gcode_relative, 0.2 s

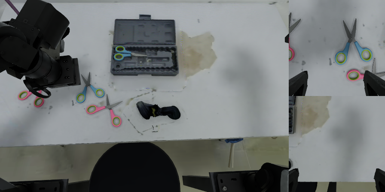R 276 -352 293, 44 0 -90, 0 -100 0, 90. L 292 203 127, 30 6 -95, 14 -99 -2, 66. Camera 49 1 549, 40 -4 -91, -4 -100 3

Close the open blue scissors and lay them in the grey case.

T2 G91 G1 X4.0 Y-16.8 Z-30.1 A-0.1 B1.0 C1.5 S60.7
